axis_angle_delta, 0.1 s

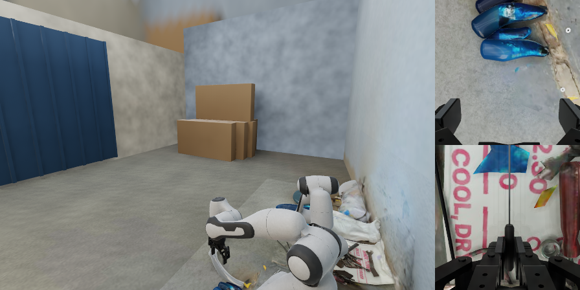R 220 -620 46, -2 1 -100, -90 -43 1, 9. L 330 230 314, -1 0 -100, -100 1 1, 85. Camera -385 840 1116, 75 -63 -21, -64 -76 0

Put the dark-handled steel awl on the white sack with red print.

right position: -0.2 -1.2 -1.8; rotation: 0.29 -0.90 0.33 0.6; gripper: 0.0
